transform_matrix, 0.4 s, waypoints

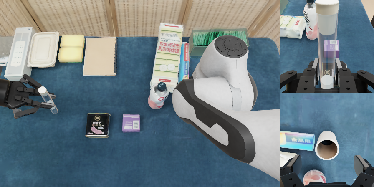R 422 -189 162, -1 -1 -100, -100 -7 1, 75. L 348 285 262, 6 -83 -55, -100 -8 0, 21. Camera 156 -8 860, 36 2 -93, 7 -100 1
right matrix: 0.075 -0.997 -0.006 0.422 -0.997 -0.075 -0.006 -0.189 0.006 0.007 -1.000 0.162; gripper: 0.075
left matrix: 0.047 -0.997 0.063 0.348 -0.552 -0.078 -0.830 0.285 0.832 0.004 -0.554 0.262; gripper: 0.021

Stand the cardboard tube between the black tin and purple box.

right matrix: 0.077 -0.997 -0.005 0.421 -0.997 -0.077 -0.006 -0.189 0.005 0.006 -1.000 0.084
left matrix: 0.048 -0.997 0.062 0.348 -0.552 -0.079 -0.830 0.285 0.832 0.006 -0.554 0.262; gripper: 0.000
